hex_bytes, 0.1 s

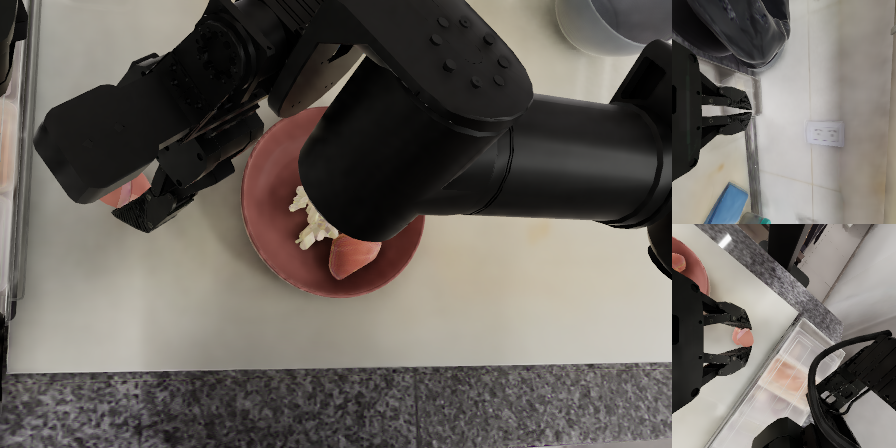R 39 629 150, -28 94 -17, -60 -4 80, 32. L -61 527 337, 6 28 96, 100 2 -7, 4. Camera 716, 33 92 20, 94 -34 0

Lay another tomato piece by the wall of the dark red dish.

7577C07A18307EF770B84800800800800800800F5C
